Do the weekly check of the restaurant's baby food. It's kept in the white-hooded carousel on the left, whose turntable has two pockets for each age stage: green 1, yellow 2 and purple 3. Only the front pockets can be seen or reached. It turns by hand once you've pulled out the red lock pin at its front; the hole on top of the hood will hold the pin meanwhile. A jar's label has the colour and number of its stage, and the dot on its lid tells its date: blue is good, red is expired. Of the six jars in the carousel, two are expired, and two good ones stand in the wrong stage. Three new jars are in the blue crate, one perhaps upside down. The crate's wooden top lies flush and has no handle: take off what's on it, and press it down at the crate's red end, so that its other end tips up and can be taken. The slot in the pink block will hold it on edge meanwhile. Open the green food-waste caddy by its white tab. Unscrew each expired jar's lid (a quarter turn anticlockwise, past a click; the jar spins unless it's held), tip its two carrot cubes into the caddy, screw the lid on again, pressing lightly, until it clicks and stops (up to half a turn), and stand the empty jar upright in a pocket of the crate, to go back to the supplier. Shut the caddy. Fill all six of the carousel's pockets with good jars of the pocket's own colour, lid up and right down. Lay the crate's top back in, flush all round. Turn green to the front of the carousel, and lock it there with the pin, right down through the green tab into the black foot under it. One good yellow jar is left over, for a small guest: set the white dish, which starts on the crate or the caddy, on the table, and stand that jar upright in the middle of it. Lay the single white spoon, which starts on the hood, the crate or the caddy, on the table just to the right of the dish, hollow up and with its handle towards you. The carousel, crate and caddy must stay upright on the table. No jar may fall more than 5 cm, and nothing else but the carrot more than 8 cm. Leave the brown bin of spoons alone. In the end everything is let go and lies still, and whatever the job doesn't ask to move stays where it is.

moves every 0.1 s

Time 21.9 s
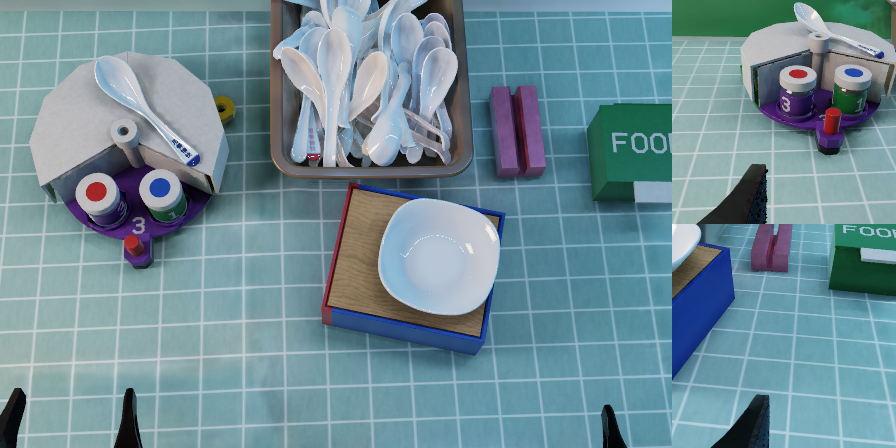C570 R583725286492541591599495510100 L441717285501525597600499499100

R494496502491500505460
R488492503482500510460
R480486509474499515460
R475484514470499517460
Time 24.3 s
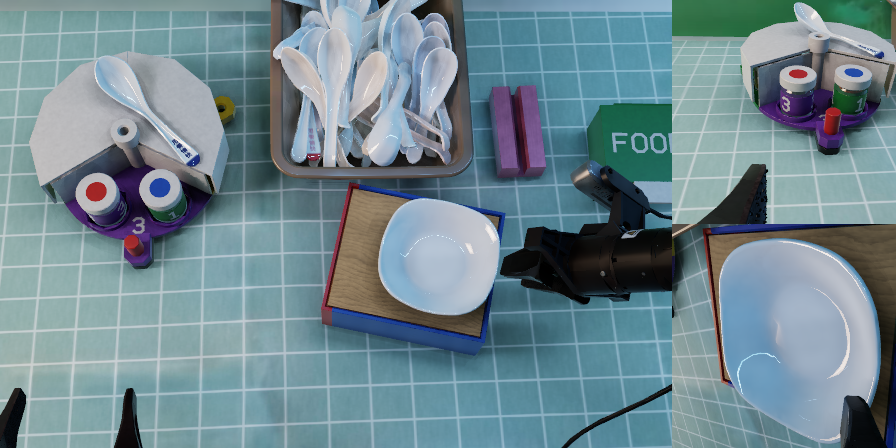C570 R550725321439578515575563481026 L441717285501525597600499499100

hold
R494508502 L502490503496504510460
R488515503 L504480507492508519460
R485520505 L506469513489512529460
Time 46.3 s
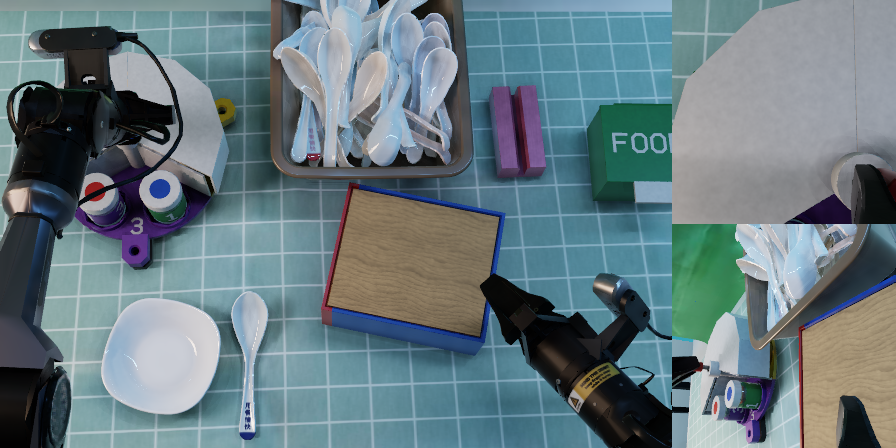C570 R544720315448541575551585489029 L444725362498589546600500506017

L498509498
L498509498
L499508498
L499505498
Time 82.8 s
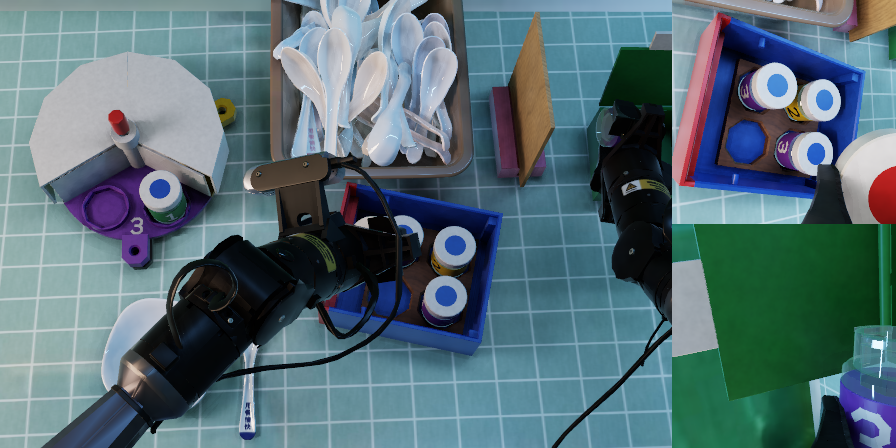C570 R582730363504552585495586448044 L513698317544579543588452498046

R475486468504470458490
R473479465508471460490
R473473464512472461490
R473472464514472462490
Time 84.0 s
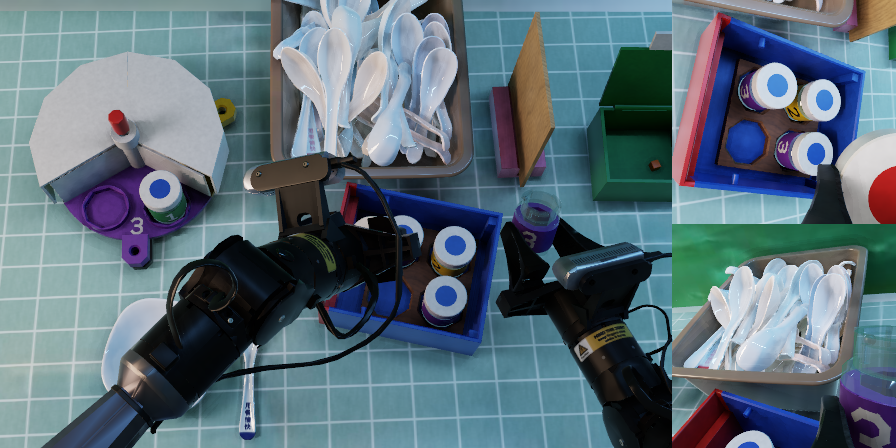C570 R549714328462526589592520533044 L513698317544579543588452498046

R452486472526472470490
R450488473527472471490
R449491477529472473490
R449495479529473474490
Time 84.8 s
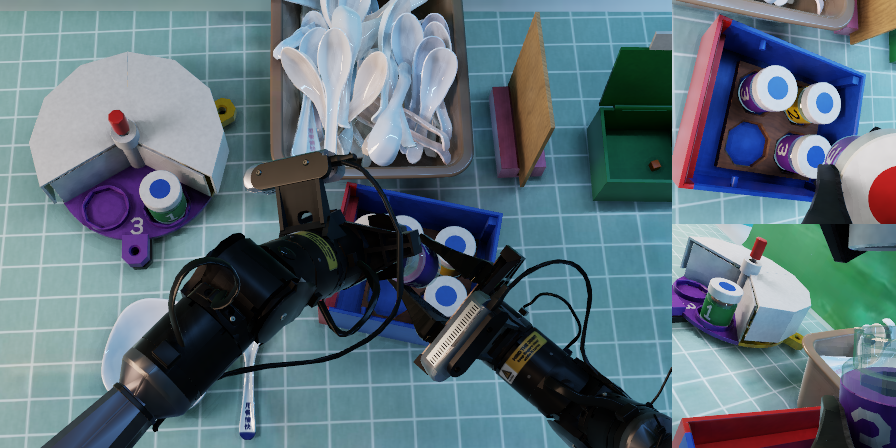C570 R519712320430515570559457568044 L513698318543579543587452502046

R487495511504500502490 L504510501492486499490
R495496506502501502490 L503510498492488499490
R499495502502501502490 L502507497495493500490
R500494501502501502490 L501503496497497501490
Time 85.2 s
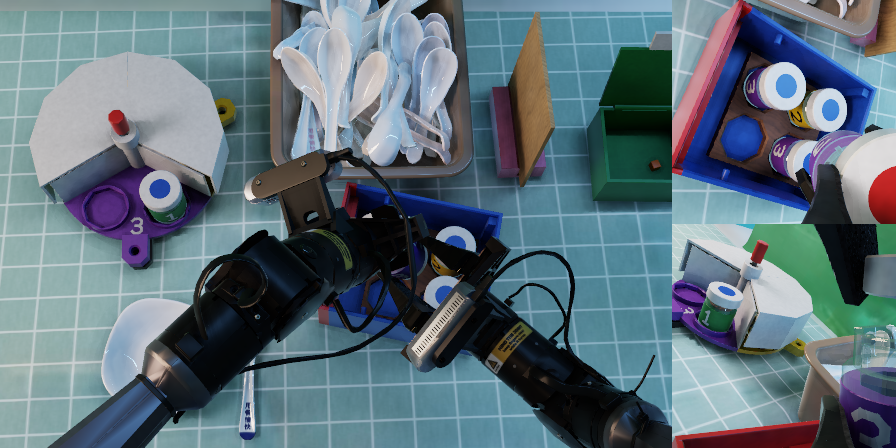C570 R517713321430515570559456568044 L514701320539581544585450517046

R501494501502501502490 L500502496
R501494502502501502490 L500501496
R500494501502501502490 L500502496
R500496501 L500502496
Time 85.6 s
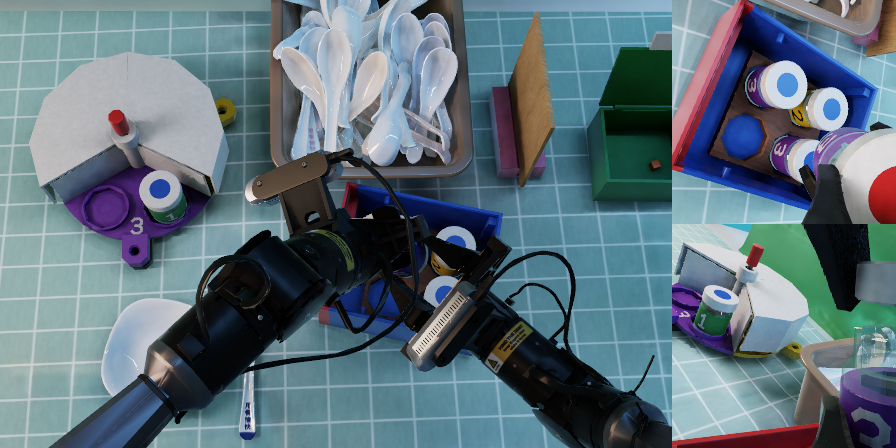C570 R517712322431513571560456567044 L514701319538582543585451517046

R500497500 L500501497
L500501498
hold
hold
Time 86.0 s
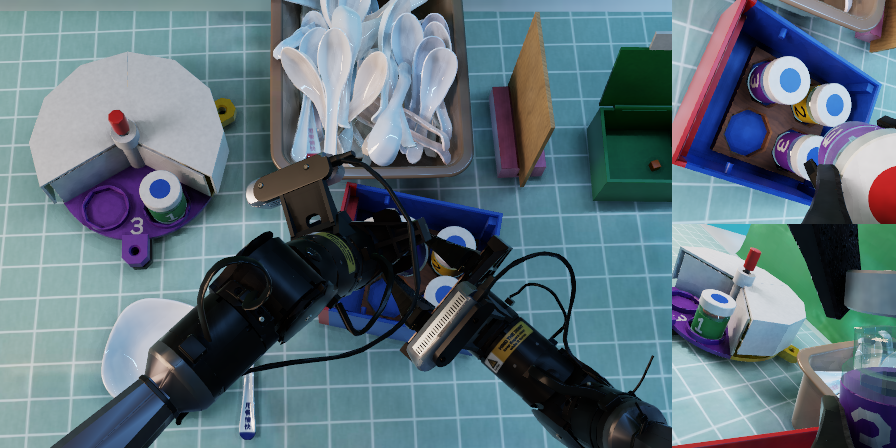C570 R517711322431513571560456567044 L514701319538582543586452517046

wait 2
L500503499500501500490
L501505498501503500490
L502507499505509501490
L503508500508515501490
L504505500511518501490
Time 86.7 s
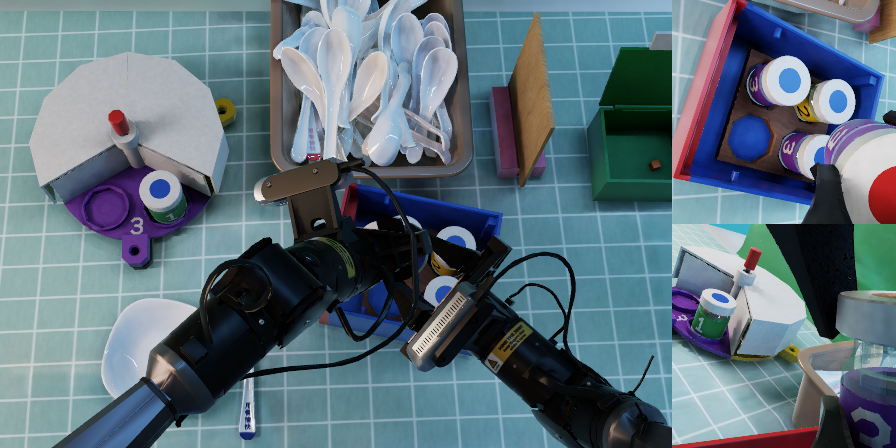C570 R517712322431513571560456567044 L515703318541581543588453505046

L504504500511519501490
L502505500511519501490
L503505500511519501490
L502503499509515501490
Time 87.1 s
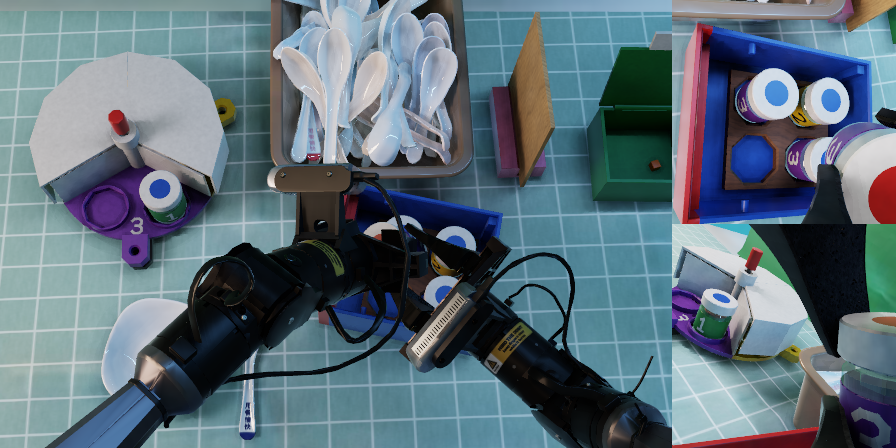C570 R517712322431513571560456567044 L515705319548577542588456480046

L501501500506511500490
L500502499503506500490
L500502499501503499490
L500502499
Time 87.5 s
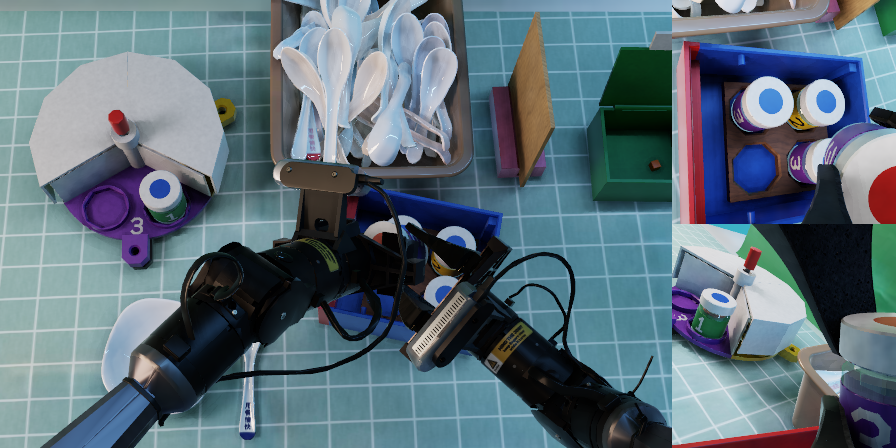C570 R517712322431513571560456567044 L516705319551576541586458472046

L500502499
L500502499
L500501499
L499501499
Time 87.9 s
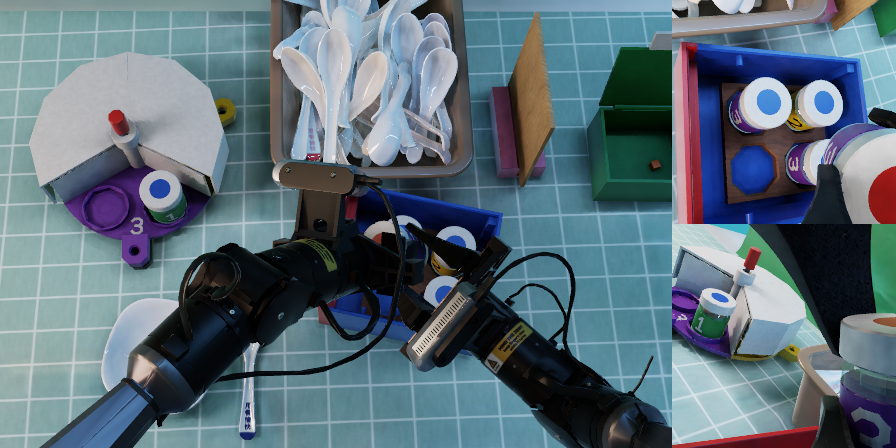C570 R517712322431513571560456567044 L516705319552575542586457472046

hold
hold
hold
hold
L500501499504506502490
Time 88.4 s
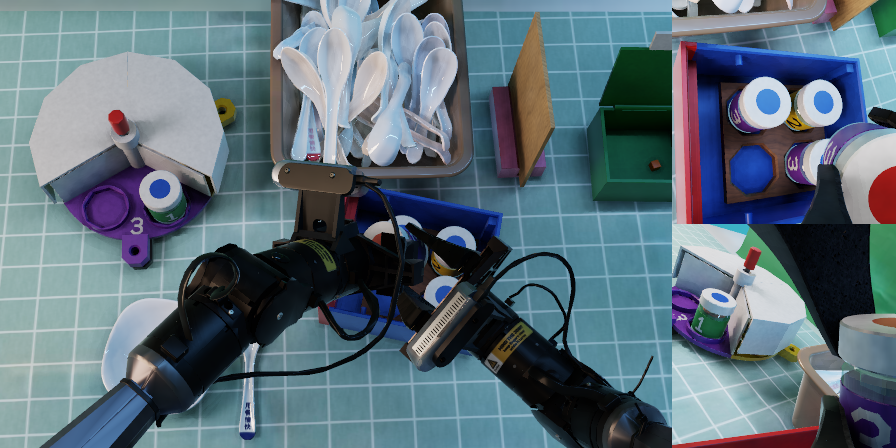C570 R517712322431513571560456567044 L516705319552575542585457471046

L500501498507512502490
L500501498512521504490
L501501498516528504490
L501501498518533505490
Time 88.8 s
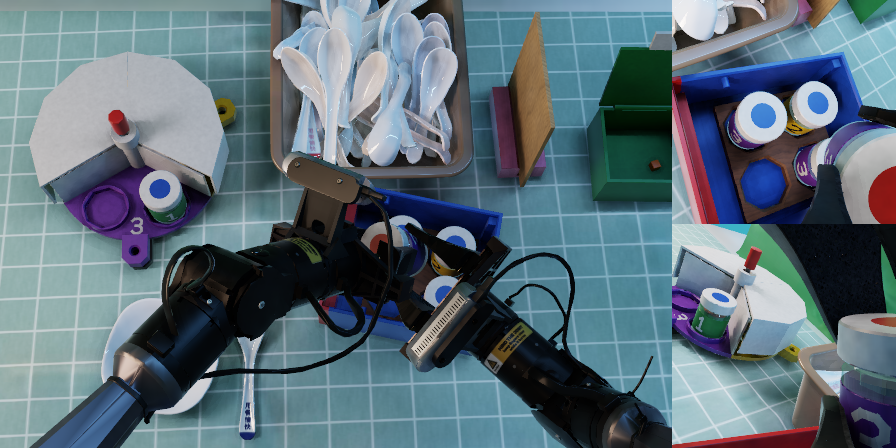C570 R517712322431513571560456567044 L515706318559571538577465447046

L501500498519534505490
L501500498519535505490
L502501498519535505490
L502502498519535506490
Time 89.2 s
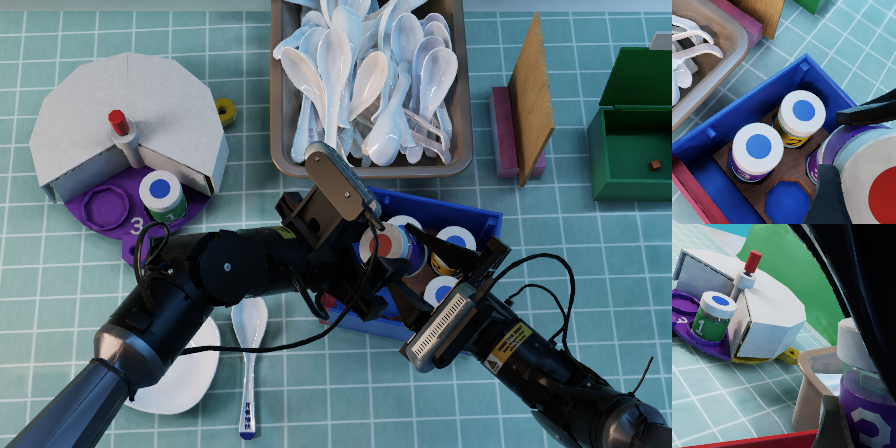C570 R516711321430512571560456566044 L515705318569567528552481417046

L502502498519535506490
L501501498515528505490
L501501499512521503490
L501502499508514502490
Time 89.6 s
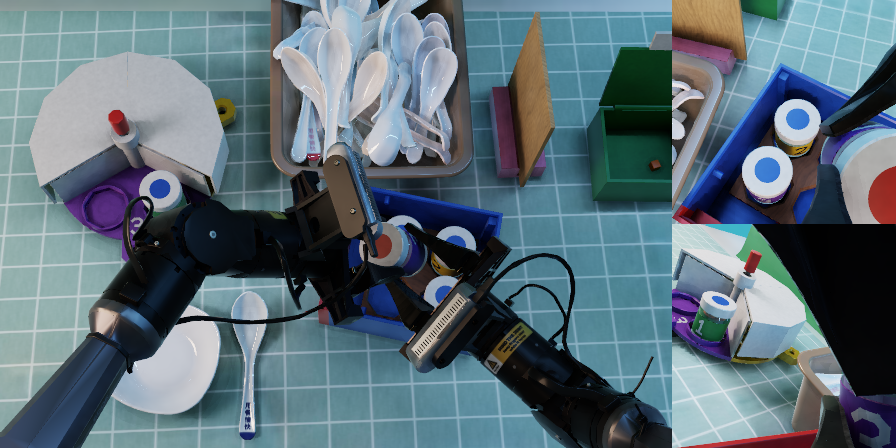C570 R516711321430512571560455566044 L515705318573566519527498404046

L501501500505510502490
L501501501503507502490
L501501500502505502490
L499498500501503501490
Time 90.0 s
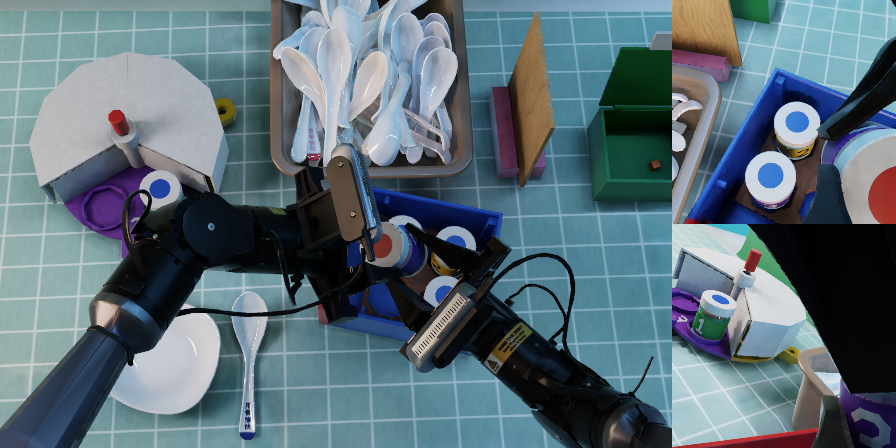C570 R517711321431512571560455567044 L515705318574565517522500403046

L497495499
L497495499
L498496499501503501490
L499496499501503501490
L499496499501503501490
